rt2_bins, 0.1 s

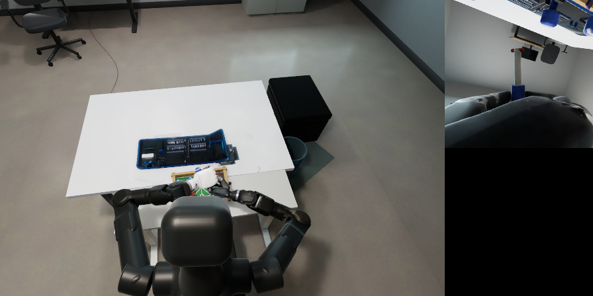R 445 -25 220, 92 35 -16, -39 87 -30, 11, tips -33 91 167, -35 129 176, -33 94 115, -52 94 112, -70 99 108. L 432 -21 248, 59 -11 -80, 14 -96 23, 29, tips 3 89 164, 5 142 177, 14 99 111, 32 102 111, 50 107 111. Camera -87 -48 1237, 57 -3 -82, -3 -100 2

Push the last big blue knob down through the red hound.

0 128 128 128 128 128 128 245 128 128 128 128 128 128 128 128 128 128 128 128 128 128 128 128 128 128 128 128 128 188 128 128 128 128 128 128 128 128 128 128 128 128 128 128 128
